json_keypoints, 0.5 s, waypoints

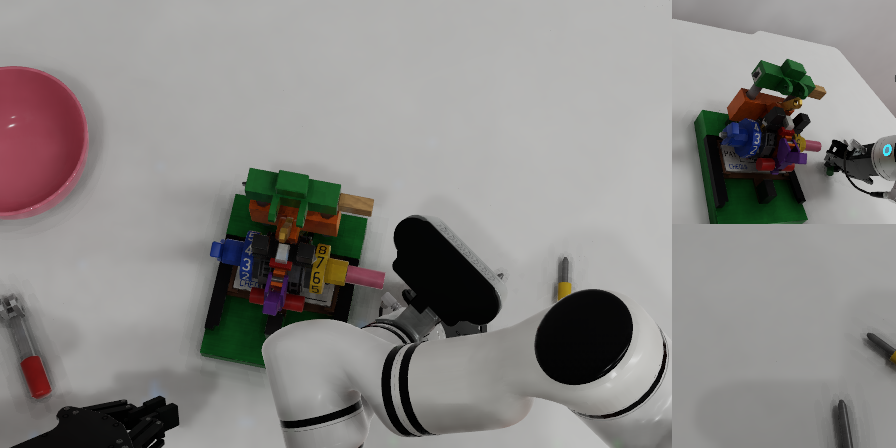R 330 -132 18, 35 -44 -83, -79 -61 -1, 11. L 233 133 172, 37 -77 -53, -48 -64 60, 12. Camera 102 9 1035, 30 -3 -95, -9 -100 0
{"right": {"points": [287.4, -78.7, 116.7, 342.0, -122.0, 17.8, 317.5, -141.0, 17.4]}, "left": {"points": [188.4, 225.2, 235.3, 224.9, 123.2, 181.3, 240.1, 143.4, 162.6]}}

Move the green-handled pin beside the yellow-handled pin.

{"right": {"points": [287.3, -79.1, 115.6, 337.4, -125.0, 16.1, 321.8, -137.5, 16.0]}, "left": {"points": [188.4, 225.4, 235.2, 225.2, 123.7, 180.9, 239.8, 143.2, 162.8]}}
